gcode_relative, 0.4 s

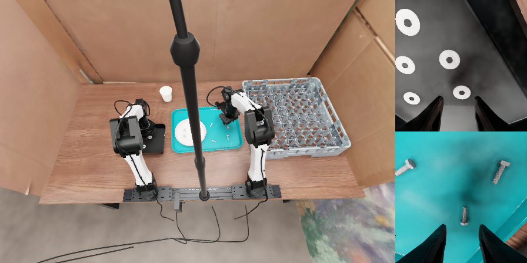R 389 -159 55, 4 2 -100, 55 -83 0, 33. L 329 301 33, -3 2 -100, 78 -62 -4, 31. Camera -187 10 989, 49 0 -87, -2 -100 -2

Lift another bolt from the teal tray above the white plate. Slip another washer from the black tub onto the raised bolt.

T1 G91 G1 X-0.3 Y0.3 Z-1.0 A0.0 B-0.3 C0.0 S34.1
T2 G91 G1 X-0.4 Y-0.5 Z-5.2 A-0.2 B-0.2 C0.0 S31.8
